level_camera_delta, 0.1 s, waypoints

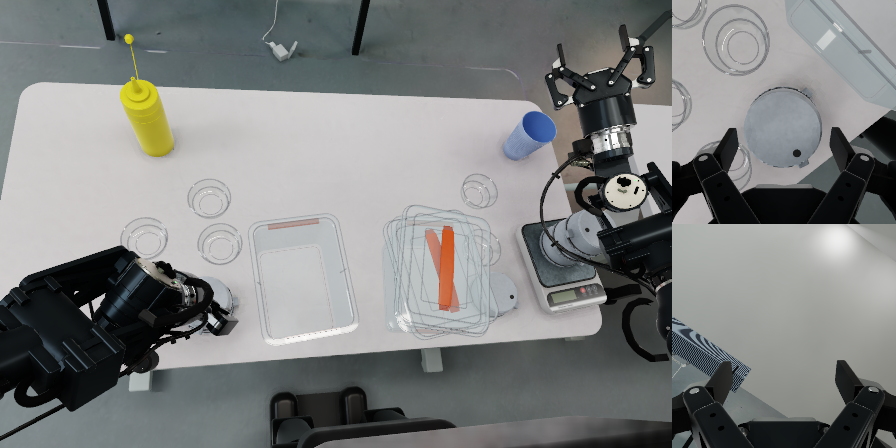R 505 490 543, -19 -24 95, 82 -57 3, 87. L -90 753 146, 16 96 21, 81 0 -59, 87. Camera 851, 16 92 35, 99 -17 0

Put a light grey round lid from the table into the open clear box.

L500522501500500500500
